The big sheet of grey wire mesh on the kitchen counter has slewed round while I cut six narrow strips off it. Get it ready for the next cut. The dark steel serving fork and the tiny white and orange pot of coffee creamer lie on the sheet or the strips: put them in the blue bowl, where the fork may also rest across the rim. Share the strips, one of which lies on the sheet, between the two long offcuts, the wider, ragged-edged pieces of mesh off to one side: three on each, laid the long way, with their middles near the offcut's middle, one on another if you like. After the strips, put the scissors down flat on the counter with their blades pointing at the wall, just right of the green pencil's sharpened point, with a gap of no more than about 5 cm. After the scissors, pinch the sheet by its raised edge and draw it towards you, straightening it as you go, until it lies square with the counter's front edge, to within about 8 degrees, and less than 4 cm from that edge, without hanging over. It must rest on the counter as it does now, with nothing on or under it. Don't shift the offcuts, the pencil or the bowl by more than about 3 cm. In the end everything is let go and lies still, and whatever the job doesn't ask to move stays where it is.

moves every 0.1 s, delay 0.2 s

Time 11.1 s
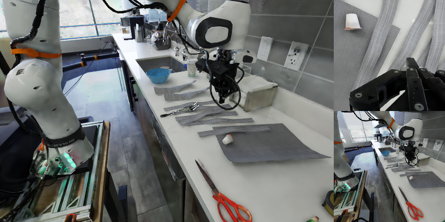C533 R552591392502600503457498590000e444475372

R505521458499498501540
R504527440499497501540
R503531431499497501533
R501531430499497501524
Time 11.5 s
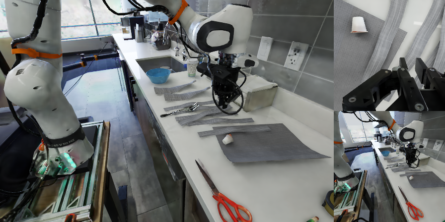C533 R553594386501600501456499590025e446476371

R500525447500498501516
R500518464500498500507
R500510483
R500504494
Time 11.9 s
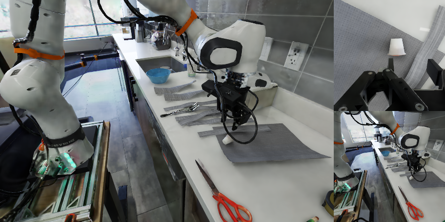C533 R554602367500600499454500589054e450478368

hold
hold
hold
hold
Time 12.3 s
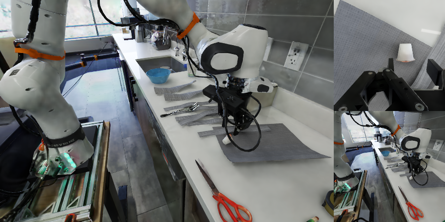C533 R554605362500600499453501588054e451479367

hold
hold
hold
hold
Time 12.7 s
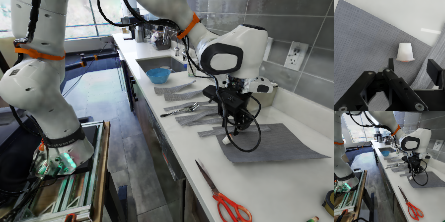C533 R554605363500600500453500588054e451479367

hold
hold
R499498501
R499498502
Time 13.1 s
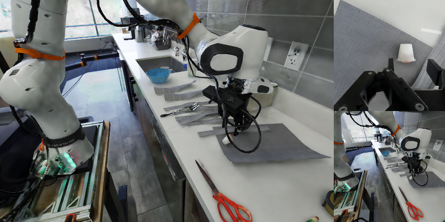C533 R554605362500600500453500588054e451479367

R498507501501498500500
R496516500501496500500
R496522498501496500500
R498526498
R501525498
R503524499
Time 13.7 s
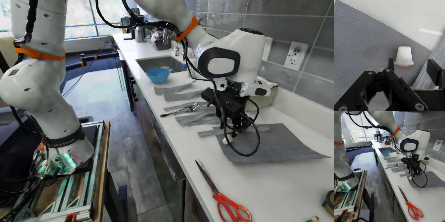C533 R553607362500600501450499587054e451479367

R504521499
R505518500
R505515499
R505514499
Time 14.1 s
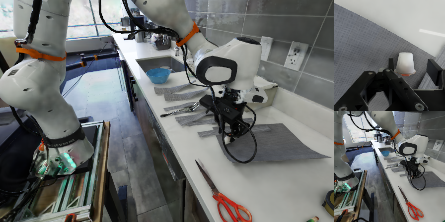C533 R552613362500600501449499586054e453481367

R505512499
R505511499
R505510499
R505508500
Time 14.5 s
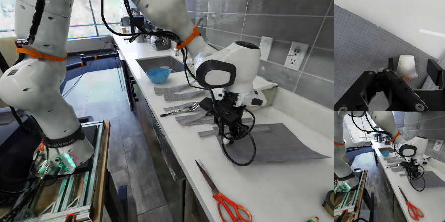C533 R552615362500600501449499586054e454482367

R505507500
R505506500
R505506499
R505506499
R505504499
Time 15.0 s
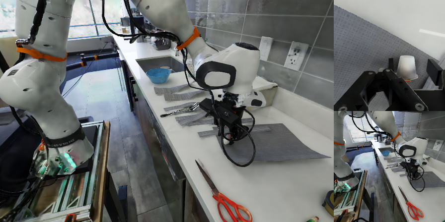C533 R552616362500600501449499586054e455483367

R505502500
R504500500
R502499500
hold
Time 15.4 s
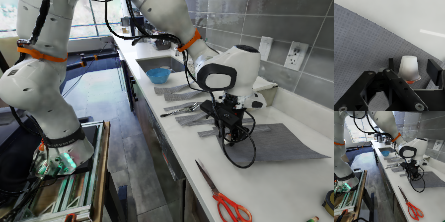C533 R552618362500600501449499586054e456484367

hold
hold
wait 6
R498500500500500500460
R498499500500500500460
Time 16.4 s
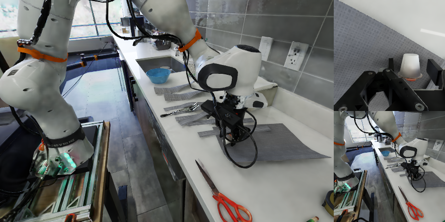C533 R553618362501600501449500586054e456484367

R498500500500500500460
R498500500500500500460
R498500500500500500468
R498500500500500500472
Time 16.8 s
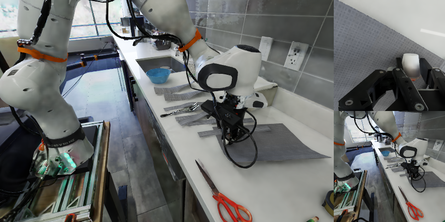C533 R553618362501600501449500586030e456484367

R498500500500500500472
R498500500500500500472
hold
hold
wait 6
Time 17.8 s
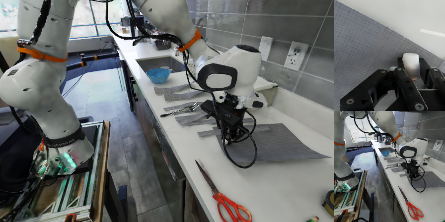C533 R553618362500600501449499586028e456484367

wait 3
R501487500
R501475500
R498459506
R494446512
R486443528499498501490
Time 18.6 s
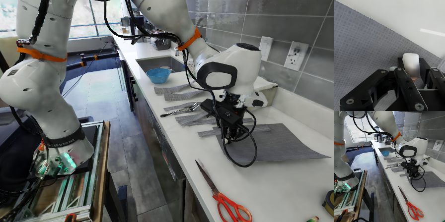C533 R553615362501600501449499586028e455482367

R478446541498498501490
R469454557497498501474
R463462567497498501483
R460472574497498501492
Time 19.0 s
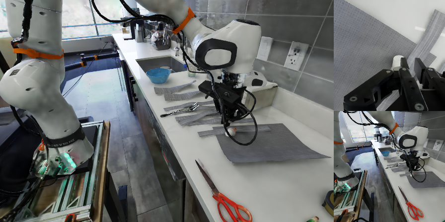C533 R550600371501600504446497584012e446476367

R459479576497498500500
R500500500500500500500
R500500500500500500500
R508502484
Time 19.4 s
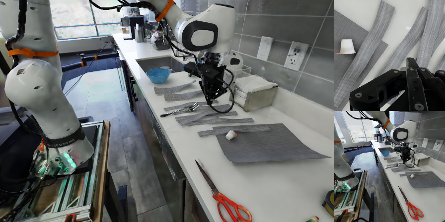C533 R540593393500600504443497582000e437471370

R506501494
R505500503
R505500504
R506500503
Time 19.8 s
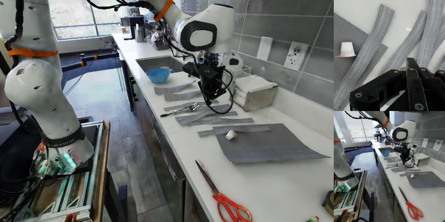C533 R539593392499600504442496582000e436470369

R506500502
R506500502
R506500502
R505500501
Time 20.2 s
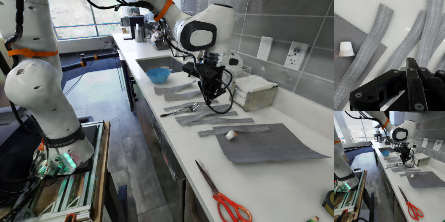C533 R539593392499600504442496582000e436471369

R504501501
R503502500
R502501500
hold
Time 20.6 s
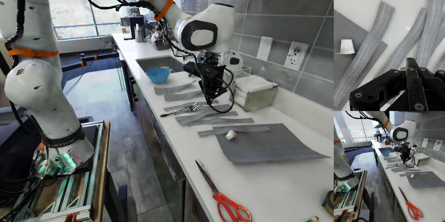C533 R540592393500600504442496581000e437471370

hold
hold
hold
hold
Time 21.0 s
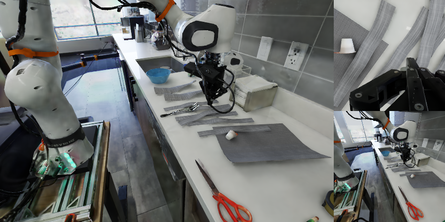C533 R541593393500600504442497581000e437471370

R501501497500496500540
R502502495500492500540
R506505489500481500540
R510507483499472499536
R515510476499463499527
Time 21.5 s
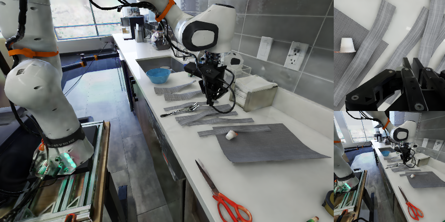C533 R541593393500600504440497580016e438471370

R518512473499458499518
R520513472499455499509
R521513472499453499500
R521513473499452499500
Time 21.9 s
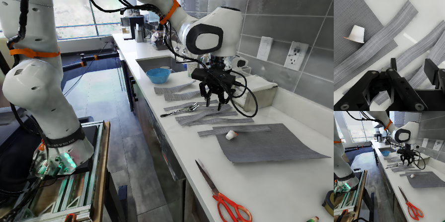C533 R544595387499600504417497555047e441473369

R521513473498452499500
R521513473498451499500
R521513472498451499500
R520512472498452499500
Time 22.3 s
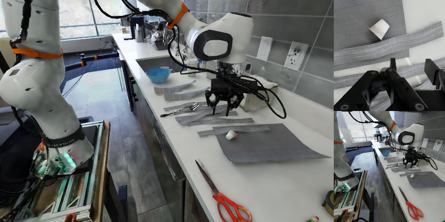C533 R550599380499600503401498513048e446476368

R520512472498453498500
R518510475498459498500
R516508479498465498500
R512506485498474499500
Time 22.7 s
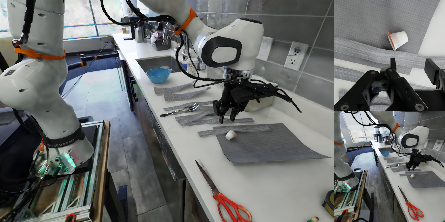C533 R555602373499600502405499469048e451479365

R510504489498481499500
R507502493498487499500
R505501494499491499500
R503500495499493499500
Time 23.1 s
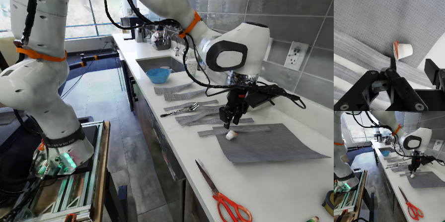C533 R557604369499600501414500448048e453481364

R503500494499495499500
R502500494499495499500
R502500494499496499500
R502500495499497499500
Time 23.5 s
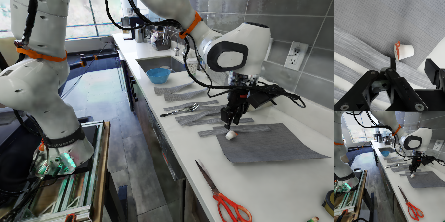C533 R558604369499600501416500446048e454481364

R501500497
hold
hold
hold
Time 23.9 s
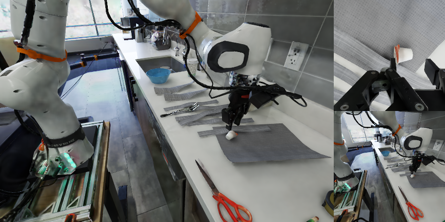C533 R558604368500600501418500443048e454481363

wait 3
R500509500500499500500
R501518500500498500500
R500525500
R500528500
R499525500
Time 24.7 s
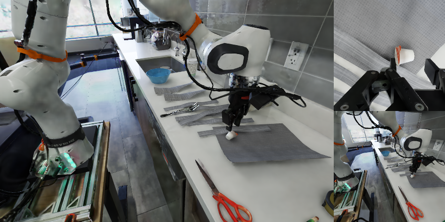C533 R559606368500600500419501442048e455482363

R499520500
R499515500
R500511500
R500508500
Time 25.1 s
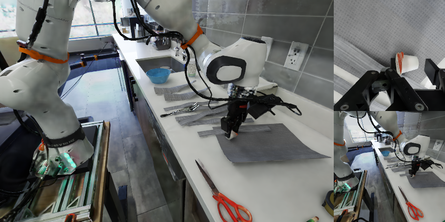C533 R559614368500600500419500441048e458485363

R500507500
R500505500
R500505500
R500503500
